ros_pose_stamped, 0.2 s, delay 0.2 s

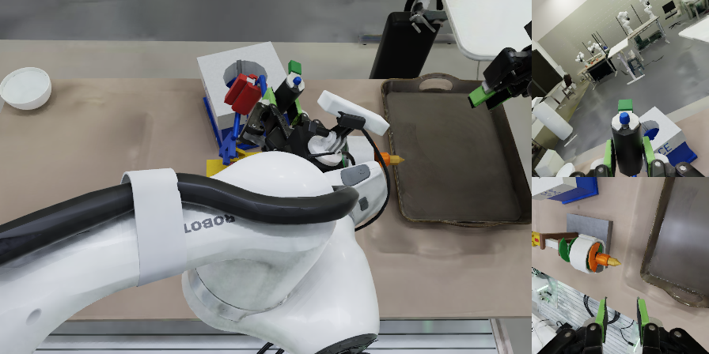R 460 -372 307, -2 47 -88, 19 -86 -46, 34. L 388 -37 378, 97 14 -18, 4 -89 -45, 30. Camera -13 -7 858, 51 -2 -86, -1 -100 2
right_pose: {position: {x: 0.4602, y: -0.3721, z: 0.3067}, orientation: {x: -0.965, y: -0.096, z: -0.015, w: 0.241}}
right_gripper: {position: 0.0341}
left_pose: {position: {x: 0.3884, y: -0.0373, z: 0.3777}, orientation: {x: -0.758, y: 0.128, z: -0.610, w: 0.192}}
left_gripper: {position: 0.0303}

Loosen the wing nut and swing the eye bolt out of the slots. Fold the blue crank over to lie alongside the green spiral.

right_pose: {position: {x: 0.4659, y: -0.4171, z: 0.3065}, orientation: {x: -0.954, y: 0.001, z: 0.001, w: 0.300}}
right_gripper: {position: 0.0339}
left_pose: {position: {x: 0.3937, y: -0.1124, z: 0.3338}, orientation: {x: -0.753, y: 0.387, z: -0.489, w: 0.209}}
left_gripper: {position: 0.0000}
